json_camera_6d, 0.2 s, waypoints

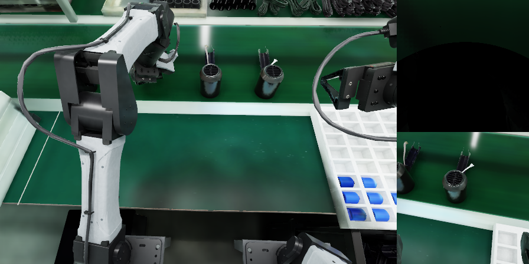R 287 -103 370, -13 -42 90, 98 -17 7, 98. L -200 -198 647, -54 18 82, 20 98 -8, 74. Camera 571, -1 -45 -89
{"right": {"position": [0.287, -0.103, 0.370], "rotation": [-0.122, -0.894, -0.432, 0.984, -0.167, 0.068], "gripper": 0.098}, "left": {"position": [-0.200, -0.198, 0.647], "rotation": [0.816, -0.122, 0.565, 0.202, 0.976, -0.081], "gripper": 0.074}}

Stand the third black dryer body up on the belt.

{"right": {"position": [0.287, -0.103, 0.371], "rotation": [-0.122, -0.894, -0.431, 0.984, -0.167, 0.068], "gripper": 0.098}, "left": {"position": [-0.194, -0.179, 0.680], "rotation": [0.844, -0.041, 0.535, 0.167, 0.968, -0.189], "gripper": 0.033}}
